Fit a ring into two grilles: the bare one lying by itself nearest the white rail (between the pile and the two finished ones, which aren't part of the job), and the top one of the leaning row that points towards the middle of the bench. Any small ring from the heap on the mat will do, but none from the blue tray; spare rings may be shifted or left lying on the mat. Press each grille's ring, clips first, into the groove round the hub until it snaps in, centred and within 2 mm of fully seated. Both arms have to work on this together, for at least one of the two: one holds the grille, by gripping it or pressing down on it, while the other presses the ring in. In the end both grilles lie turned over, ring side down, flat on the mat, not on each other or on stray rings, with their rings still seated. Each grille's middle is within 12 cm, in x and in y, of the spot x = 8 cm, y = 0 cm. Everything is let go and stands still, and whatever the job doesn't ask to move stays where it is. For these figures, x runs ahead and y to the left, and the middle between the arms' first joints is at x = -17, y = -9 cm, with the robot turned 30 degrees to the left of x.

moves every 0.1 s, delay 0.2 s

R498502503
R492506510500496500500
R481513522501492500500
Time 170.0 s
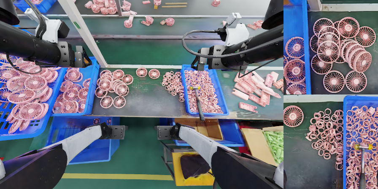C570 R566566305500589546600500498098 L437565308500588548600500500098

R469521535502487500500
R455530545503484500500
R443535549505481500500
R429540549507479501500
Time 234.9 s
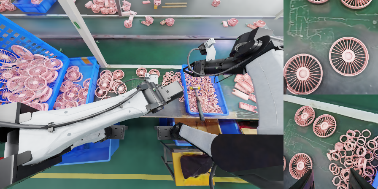C570 R560587318454573550588527540038 L511607294498582557600501503098

hold
hold
hold
hold
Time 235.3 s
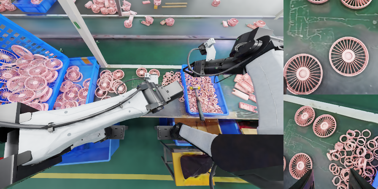C570 R560587318454573550588527540038 L511607294498582557600501503098

done
